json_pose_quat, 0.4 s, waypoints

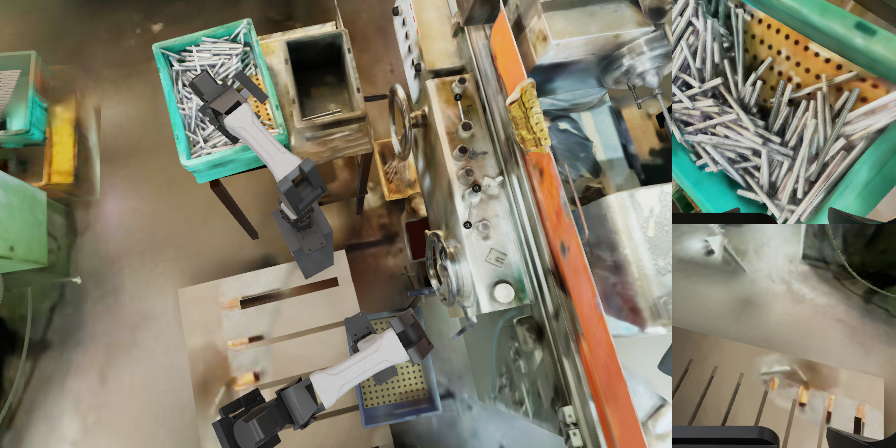R -332 -214 206, -73 -1 -68, 0 100 -1, 74. L -82 491 199, 9 44 -90, 34 -86 -39, 74. Camera -75 -144 1292, 12 22 -97, 88 -48 0
{"right": {"position": [-0.332, -0.214, 0.206], "rotation": [0.400, -0.002, -0.917, 0.005], "gripper": 0.074}, "left": {"position": [-0.082, 0.491, 0.199], "rotation": [0.215, -0.960, -0.161, -0.080], "gripper": 0.074}}

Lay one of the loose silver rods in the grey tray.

{"left": {"position": [-0.028, 0.490, 0.187], "rotation": [0.152, -0.983, 0.027, -0.103]}}
